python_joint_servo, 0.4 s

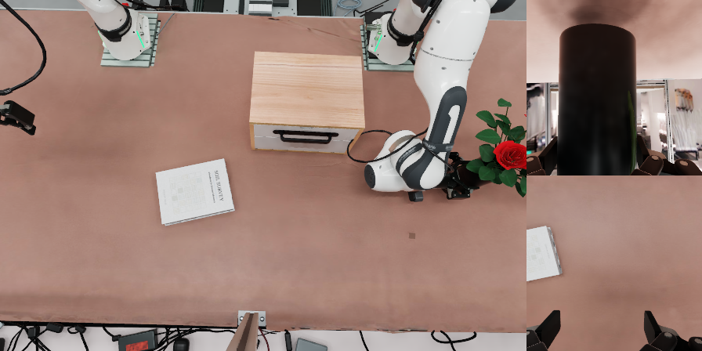R joints -4 3 6 -93 -2 96 0, 577 -521 426, -1 -3 -100, 2 -100 3, 89. L joints -17 42 6 -105 66 93 35, 560 663 136, -10 97 -20, -99 -9 4, 79. Camera 880 23 1045, -32 0 -95, -1 100 1
right.servo_j([-0.076, 0.056, 0.103, -1.619, -0.038, 1.674, 0.001])
right.gripper.move(0.089)
left.servo_j([-0.304, 0.736, 0.111, -1.830, 1.145, 1.623, 0.608])
left.gripper.move(0.079)

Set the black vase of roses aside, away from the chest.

left.servo_j([-0.304, 0.789, 0.121, -1.778, 1.107, 1.575, 0.567])
left.gripper.move(0.039)
